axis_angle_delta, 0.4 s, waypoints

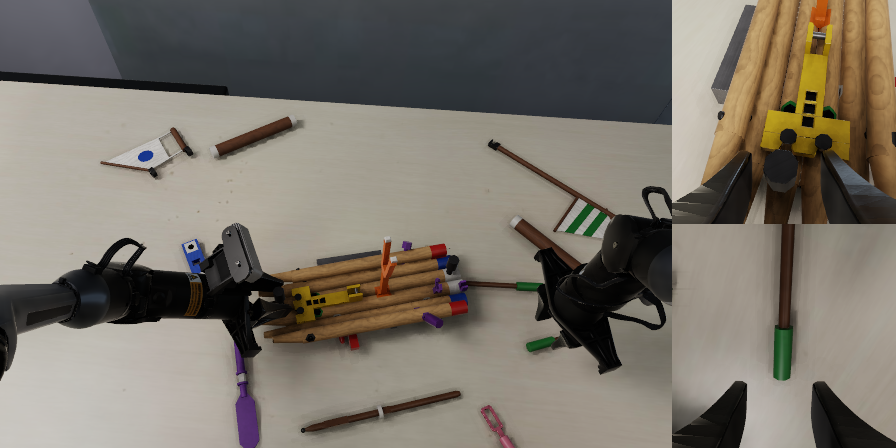R 294 -295 67, -1 3 -100, -93 -36 -1, 34. L 303 86 59, 34 -69 -64, -90 -44 1, 36. Camera -8 -31 734, 55 6 -83, 10 -99 0

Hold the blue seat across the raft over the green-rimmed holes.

right position: -0.6 0.2 -5.7; rotation: 0.22 0.96 0.20 1.1; gripper: 3.5
left gripper: 3.7
